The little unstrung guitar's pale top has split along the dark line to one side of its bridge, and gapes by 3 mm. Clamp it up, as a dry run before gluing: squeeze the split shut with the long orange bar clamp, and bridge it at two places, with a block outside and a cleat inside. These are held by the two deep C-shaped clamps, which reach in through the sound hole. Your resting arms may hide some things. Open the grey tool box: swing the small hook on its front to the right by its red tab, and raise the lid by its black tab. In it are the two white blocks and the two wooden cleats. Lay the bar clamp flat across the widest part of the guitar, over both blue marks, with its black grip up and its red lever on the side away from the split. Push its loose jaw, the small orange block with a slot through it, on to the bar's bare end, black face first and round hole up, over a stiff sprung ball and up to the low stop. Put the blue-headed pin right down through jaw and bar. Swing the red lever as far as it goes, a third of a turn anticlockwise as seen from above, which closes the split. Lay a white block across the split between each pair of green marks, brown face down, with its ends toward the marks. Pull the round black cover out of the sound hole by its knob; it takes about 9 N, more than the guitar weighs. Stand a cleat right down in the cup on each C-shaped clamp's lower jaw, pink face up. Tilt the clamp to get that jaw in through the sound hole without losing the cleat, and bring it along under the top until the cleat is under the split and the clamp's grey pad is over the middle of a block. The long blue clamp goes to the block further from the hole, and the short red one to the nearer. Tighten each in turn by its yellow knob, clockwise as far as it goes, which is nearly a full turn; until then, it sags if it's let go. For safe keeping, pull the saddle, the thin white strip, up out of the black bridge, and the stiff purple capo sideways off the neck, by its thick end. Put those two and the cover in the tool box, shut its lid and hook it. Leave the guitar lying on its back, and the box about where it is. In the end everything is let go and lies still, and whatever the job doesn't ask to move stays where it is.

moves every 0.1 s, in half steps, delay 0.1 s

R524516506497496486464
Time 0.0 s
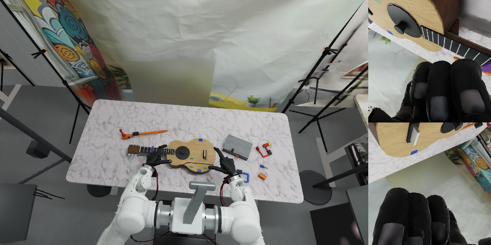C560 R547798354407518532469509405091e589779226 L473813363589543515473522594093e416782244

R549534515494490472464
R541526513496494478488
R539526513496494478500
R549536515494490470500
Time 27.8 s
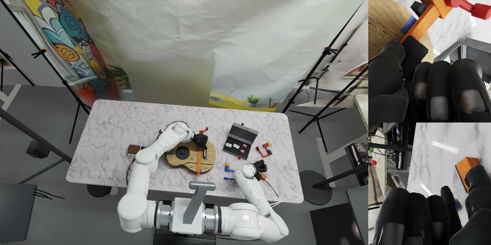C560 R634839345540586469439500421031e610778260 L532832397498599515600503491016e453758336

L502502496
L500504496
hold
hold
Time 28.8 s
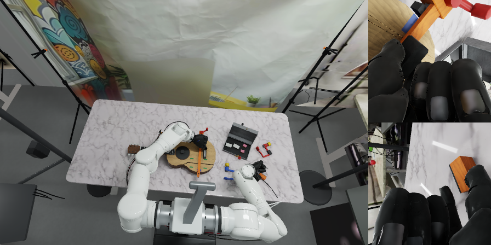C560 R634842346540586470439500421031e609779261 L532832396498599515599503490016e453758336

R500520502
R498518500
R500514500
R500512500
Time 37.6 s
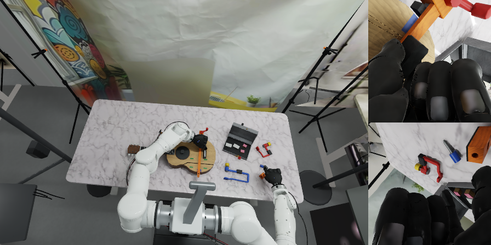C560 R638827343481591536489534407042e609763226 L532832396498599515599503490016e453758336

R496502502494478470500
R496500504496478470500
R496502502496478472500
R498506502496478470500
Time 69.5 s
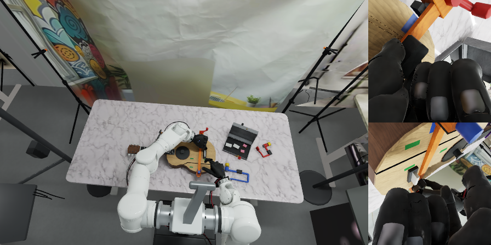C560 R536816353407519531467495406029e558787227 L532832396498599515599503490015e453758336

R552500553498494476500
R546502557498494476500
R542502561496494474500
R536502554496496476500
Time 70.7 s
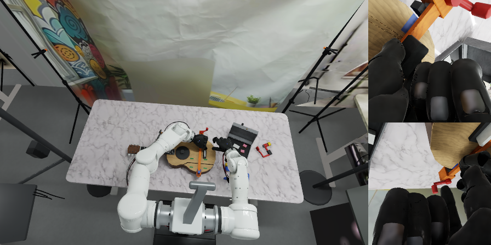C560 R553816388426565517479501402029e577796267 L532832396498599515599503490015e453758336

R506500554496494478500
R496504552496494478500
R488510563494494472500
R488504557496494478500
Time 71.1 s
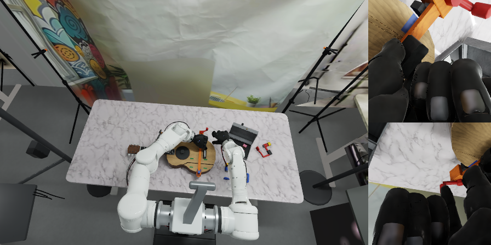C560 R553817400438578511484502401029e579793281 L532832396498599515599503490015e453758336

R480506554497494480500
R476512556494494476500
R470506554495494478500
R486506531497498488500
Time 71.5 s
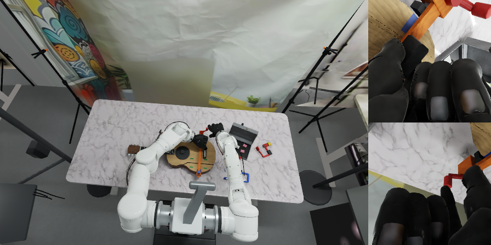C560 R548817411451587507489502401029e576789295 L532832396498599515599503490015e453758336

R490506525497498490500
R492508529497498488500
R486504529497496488500
R492506523497498490500
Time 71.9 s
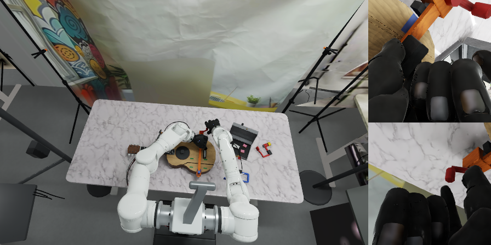C560 R545818417457590505491501400029e574786302 L532832396498599515599503490015e453758336

R493504519499498492500
R495504514500498494500
R497504512498500494500
R495504512498500494500
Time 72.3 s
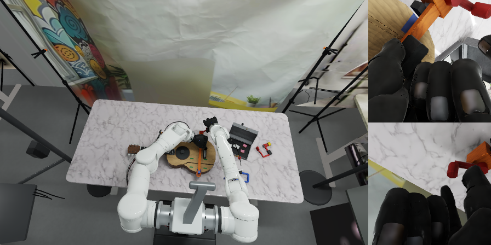C560 R544818421463593503493501400029e572783307 L532832396498599515599503490015e453758336

R495504514500498494500
R499504510
R500502506
hold
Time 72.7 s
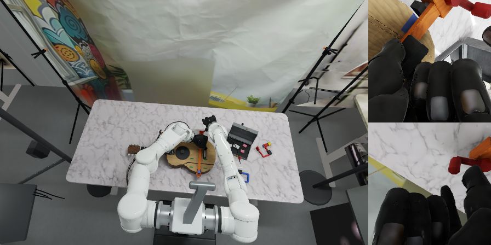C560 R543818423465594503493500400029e571781309 L532832396498599515599503490015e453758336

hold
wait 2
R502514500
R500526502
R500530500
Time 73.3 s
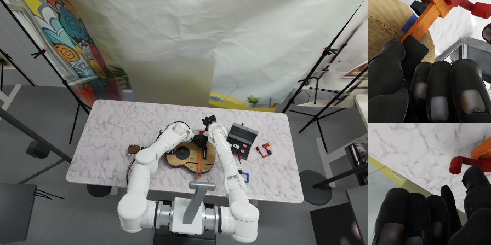C560 R543820424465594503494501400029e571781309 L532832396498599515599503490015e453758336

R502526498
R502520498
R502518498
R500514498
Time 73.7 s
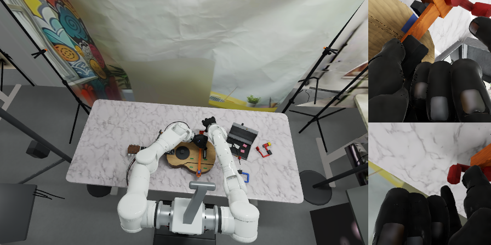C560 R543824424465594503494501400029e570781309 L532832396498599515599503490015e453758336

R500516500
R500516500
R502514498
R502508500
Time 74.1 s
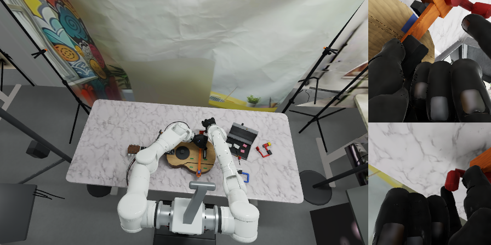C560 R542827424465594503494501400029e570781309 L532832396498599515599503490015e453758336

R502504498
R500502498
hold
hold
R502502500498502498469
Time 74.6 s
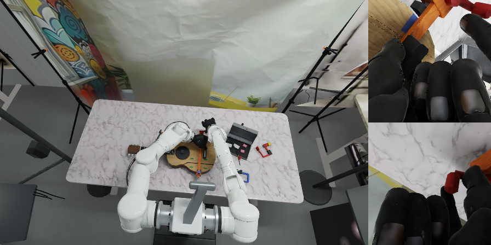C560 R543827424465594503494501400029e570781309 L532832396498599515599503490015e453758336

R500502500498500498469
R500500500500500500490
R500500500500500500490
R500500500500500500490
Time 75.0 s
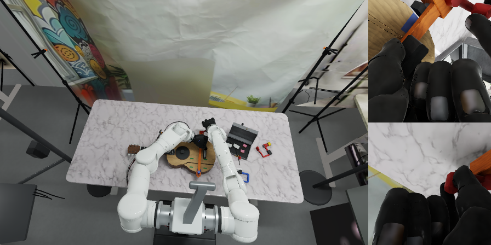C560 R543828424466594502493500400014e570781310 L532832396498599515599503490015e453758336

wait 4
R493500511500490500490
R483500521500482500490
R478500524500478500490
R473500522500478500490
R471500516500478500490
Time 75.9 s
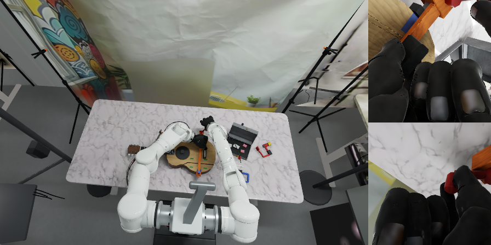C560 R540828427466594498506500400014e570777314 L532832396498599515599503490015e453758336

R469500512500478500490
R464500506500478500490
R462500501498478500490
R460500495498478500490
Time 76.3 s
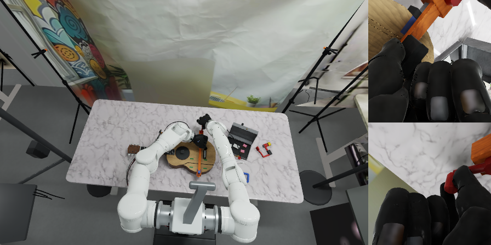C560 R534827430467594493520500402014e568772319 L532832396498599515599503490015e453758336

R461500489500478500490
R467502484500478500490
R475502486500482500490
R483502489498488500490
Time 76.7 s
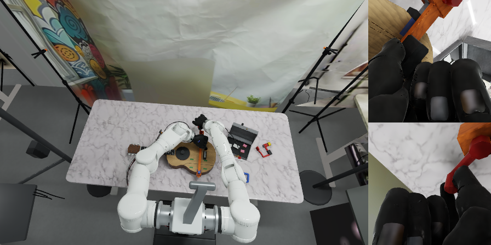C560 R527827428468594489535501406014e567770321 L533832396499599515599503490015e453758336

R491500493498492500490
R495500492500494500490
R493500490500492500490
R493500488500490498490
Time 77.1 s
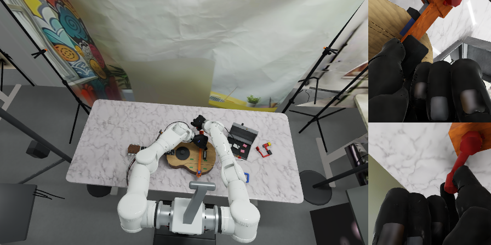C560 R525827426468594486540500408014e567769321 L533832396498599515599503490015e453758336

R493500488500490498490
R495500492502492500490
R498500494
R496502494
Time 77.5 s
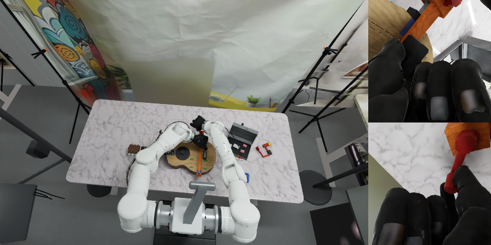C560 R524827425469594485545501411014e568770321 L533832396499599515599503490015e453758336

R496502494
R496502496
R496502496
R496500496
R496500496
R496502496
R496502496
R496500496
R496500494
R496502496
R496502496
R496502496498498500522 L496500502500498502526
R496500496498498500522 L496500502500498502526
R496500496498498500513 L498500500500500500515
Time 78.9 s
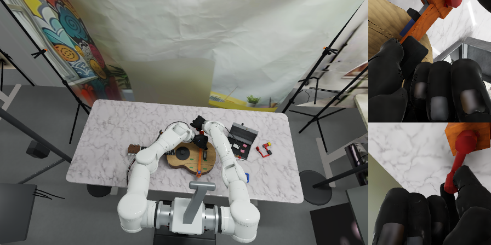C560 R523827424469594485546501411021e568770321 L532832396497599515600504491024e453758336

L506498494
L506498496
L504498498
L504498498
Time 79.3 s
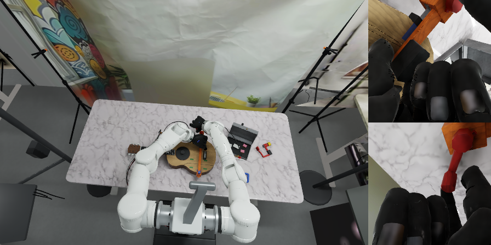C560 R523827424469594484546500411028e568770321 L532832396498599515600504491033e452758336

L504498498
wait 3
R500476500500500500511 L500482500
R500450500500500500511 L500464500
R498434502502500502505 L498454504
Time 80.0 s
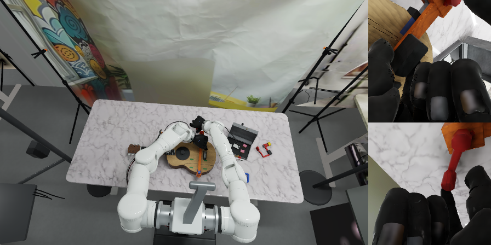C560 R523826424470594483546499411033e568770321 L533831395498599514599504490033e452758336

R500436502 L498454504
R500462500 L478462500497486492500
R500486502 L456470497495472486500
L441480490495466484500
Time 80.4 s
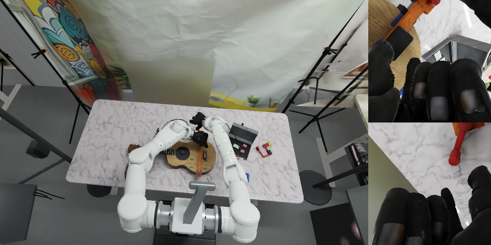C560 R523815424469594484546500411037e569770320 L530821396500599514600500498033e442757336

L451476485495468482500
L453476485495470480500
L451480489495468482500
L447490490493468482500
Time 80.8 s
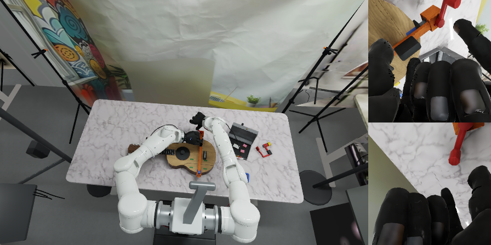C560 R523815424469594484546500411037e569770320 L519817394509599511597489522033e425764326

Re512496501 L449494487493468482500
Re512496501 L447500490493468484500
L447500488495468484500
L447502490495466482500
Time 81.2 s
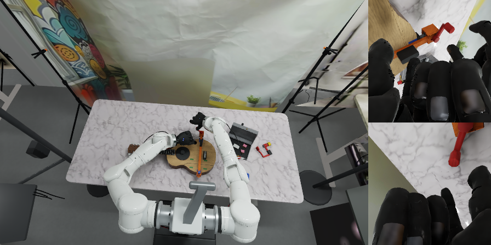C560 R523815424470594484546500411037e571770320 L509815393520598509587478545033e413769315

L447504488493468482500
L447508488493468484500
L445510490493468484500
R494500470500496500500 L453514489493472486500
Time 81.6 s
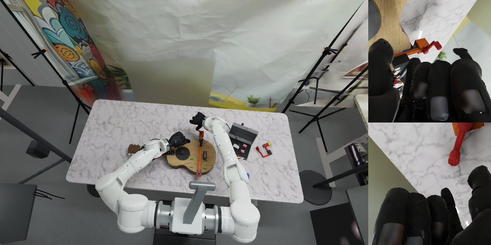C560 R523815424469594484546500411037e570769321 L499815391528595511572471563033e406771306

R486500441498492502500 L457518491495476490500
R479500431498490502500 L463518492495478490500
R477496433500490502500 L461522493495478488500
R479496431500490502500e529528460 L461522493495478488500
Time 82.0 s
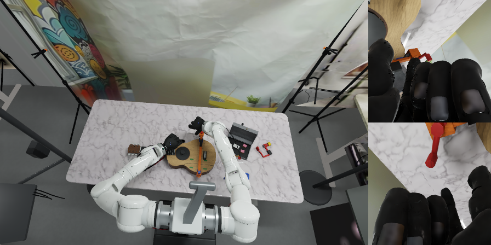C560 R521815413469593481550499414037e574776314 L490819390536592514554467577033e401771297

R479498433498492502500e532522464 L461524493495478490500
R479500433498490502500 L461522493495478490500
R473500430498488504500 L461524493495478490500
R477500433498488502500 L463524492495478490500
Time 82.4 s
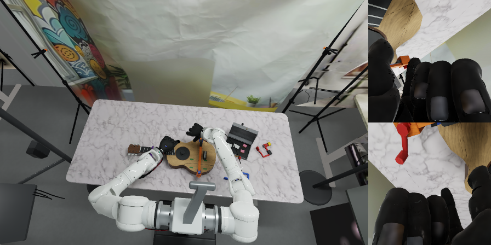C560 R516815400468592478556499417037e579781306 L483823389541589517538466586033e399772291

R474498436498486502500 L478514494496488494500
R469498434496484504500 L490506497
R470500436496482504500 L494500502
R466506440496480504500e519500489 L496500500
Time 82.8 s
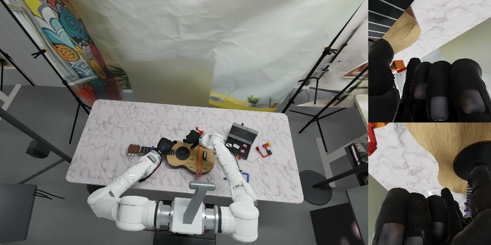C560 R511815386468591473564499423037e581785300 L480825388543588518531467589033e399773288

R464510448496480504500e520494497 L496500500
R469510456496482504500 L496502500
R482504475498490502500
R488512497498490502500
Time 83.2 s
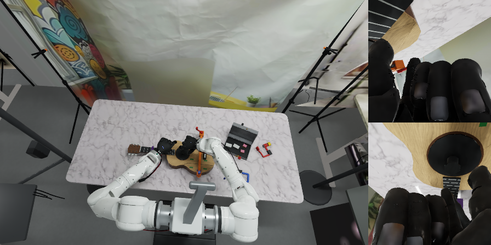C560 R505816377469589467573500431037e584784299 L480825388543588518531467589033e399773288

R484520505496488502500e504482526
R485522509496490502500e506478530
R490520507498492500500
R494518504498494500500
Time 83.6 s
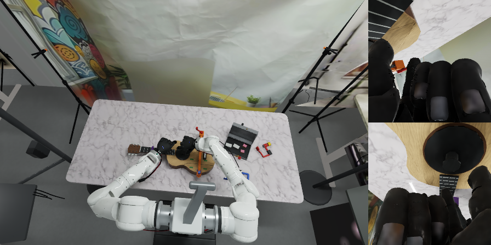C560 R502819378469588463578501437037e584782303 L480825388543588518531467589033e399773288

R492514503498494500500
R492514503498494500500e507480522
R490512503498494502500e512478523
R496516506
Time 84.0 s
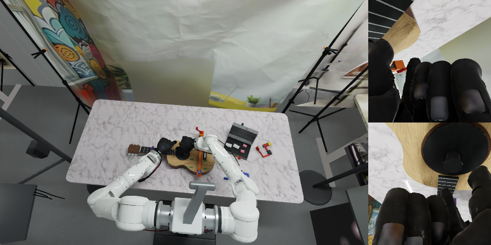C560 R500822379470587461580501440037e584780306 L480825388543588518531467589033e399773288

R498510502
R498504498
Re507490508
Re507490508
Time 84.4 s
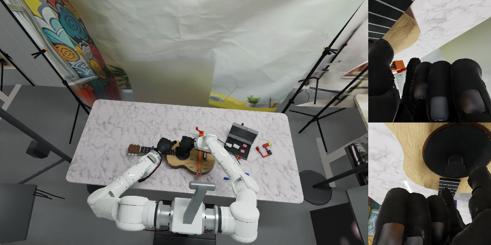C560 R499823379470587460581501441037e584779307 L480825388543588518531467589033e399773288

hold
hold
hold
hold
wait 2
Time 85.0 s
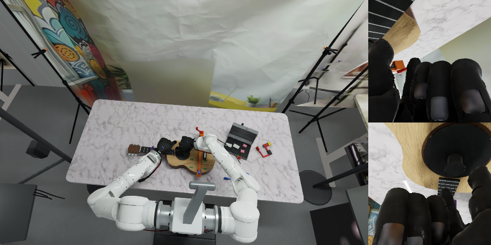C560 R499823379470587460581501441037e585778308 L480825388543588518531467589033e399773288

hold
hold
R500514502500498500500 L500506500
R500526502 L500512500
R502528498 L502514500
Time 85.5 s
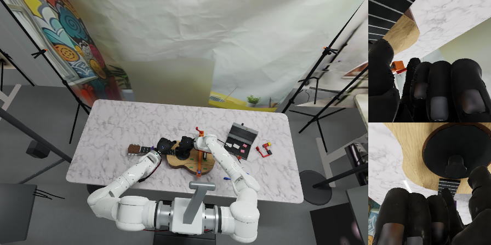C560 R499825380470587460581501442037e585777308 L479826388543588518531467589033e399773288

R500522498e507490508 L504514500
R500520496e507488510 L504512500
R504518500 L506512500
R502512500 L506508498
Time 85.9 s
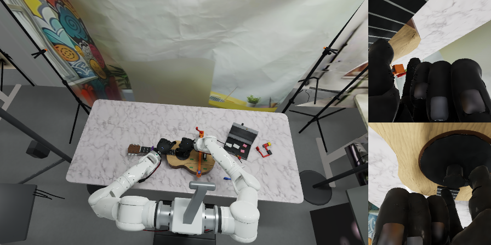C560 R499829379471587460581501442037e585776309 L479828388543589518530467589033e400774288

R500510502 L504508498
R498510500 L504512500
R498512500e503490510 L506514500
R498508500e505488510 L506510498
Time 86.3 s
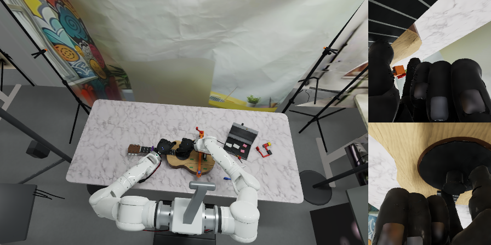C560 R500831379471587460581501442037e585776309 L479830388543588519530466589033e400774288

R502504500 L504510496
L504510496
L504510496
L504510496
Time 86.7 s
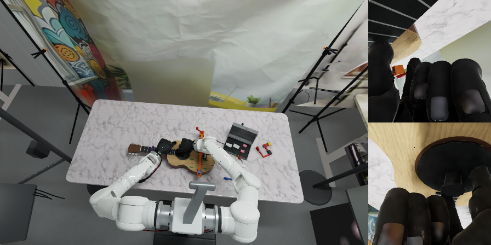C560 R499832379471587460581500442037e586775310 L479830389543588520530465589033e401775289

L504510496
L504510494
L504510494
L504510494
L504510494
L504510494
L504510494
L504510494
R500500500498500500461 L504510494
R500500500498500500461 L504510494
R502502502500500500482 L504510494
R502500502500500500482 L504510494
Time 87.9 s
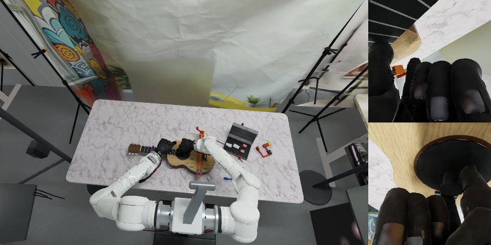C560 R499832379470586459581501442022e586775310 L479830389543588520530465589033e401775289

R500500502500500500483 L504510494
L504510494
L504510494
L504510494
L504510494
L504510496
L504510494
L502510494
L502510494
L504510494
L504510494
L502510494
L502510494
L502510494
R500492500 L504510494
R500484500 L504510494
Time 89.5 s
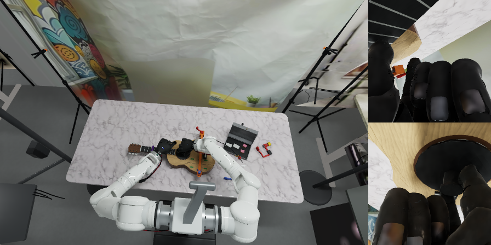C560 R499832379471586459582500442021e586775311 L479830389543588520530465589034e401775289

R500474500 L502510494
R498464500 L502508494
R494448502 L500508496
R496446500e517480511 L500508496
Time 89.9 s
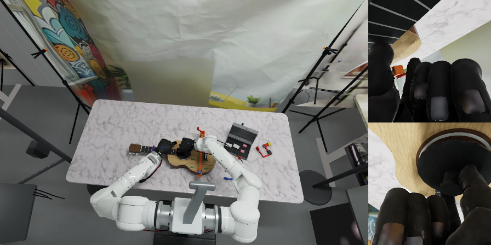C560 R500828379471586459581499442021e587774311 L480830389544588519530465589034e401775289

R496466498e515482509 L498508496
R498488496 L498508496
R496498494 L500508496
R498498496 L500508496
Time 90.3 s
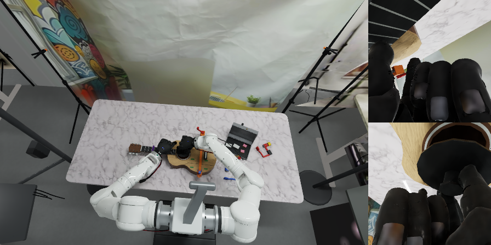C560 R500822380471587460581500442021e589772312 L480830389544588519530465589034e401775289

R498498496 L500508496
R496498496 L498508496
R498498496 L498508496
L500508496
L500508496
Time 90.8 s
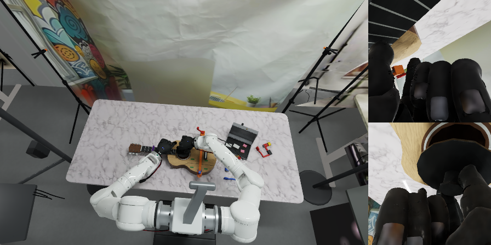C560 R499822379470586459581501442021e590771312 L480830389544588519530465589034e401775289

L500508496
L498508496
L498508496
L500508496
R529476520500510500490 L498486496
R559452538502522498490 L498464496
R574438555506528498490 L478442502
R568438549504526500490 L458432507
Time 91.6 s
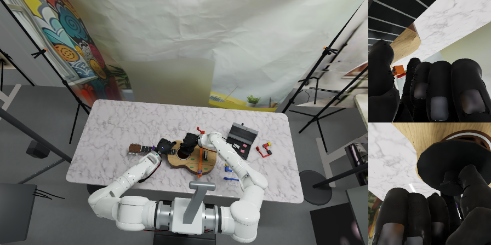C560 R508816384468587462575499434021e594770311 L478827388543589517531468590034e398772288

R561456544504524500490 L442442508
R557470540504522500490 L444450506
R550478535502520500490 L444454506
R555486538502520500490 L468470506
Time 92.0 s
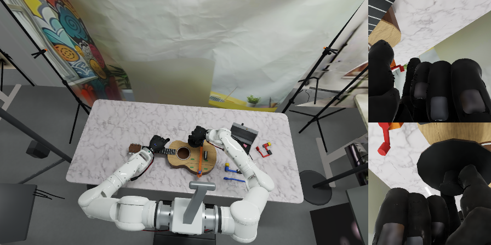C560 R519809392463588469564500424021e599767309 L469818388543589518530468590034e392764286

R557494540502522500490 L492486503
R559498542502522500490 L506494500
R559506540502522498490 L504494500
R561512540502524498490 L502494502
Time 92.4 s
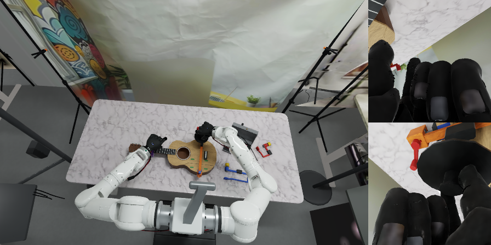C560 R532807400459588477551501414021e602766307 L464814389543589518531467589034e389761286

R552512534502520500490 L504494502
R548526533502518500490e494514494 L502494502
R548540533500518500490e490518495 L502496502
R540542525500516502490
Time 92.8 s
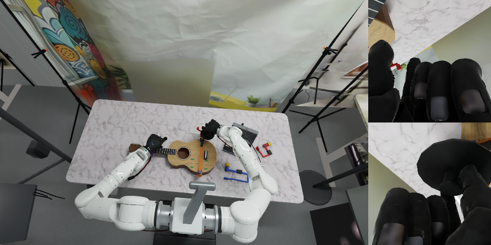C560 R542811407458589484539502408021e603767306 L464814389543589518531467589034e389761286

R538546525500516500490
R536556526500514500490
R536558522500514500490
R539562519500514498490
